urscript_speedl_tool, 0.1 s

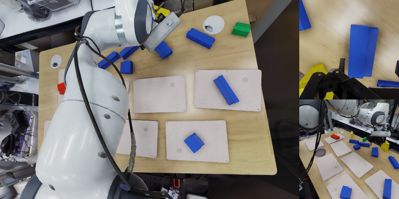R -144 596 327, 2 100 3, -77 3 -63, 81. Camera 700, -28 95 11, 96 28 0

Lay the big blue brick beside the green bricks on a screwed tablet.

speedl(in_tool([0.002, -0.001, 0.023, 0.00, 0.00, 0.00]), a=5)
rq_move(18)
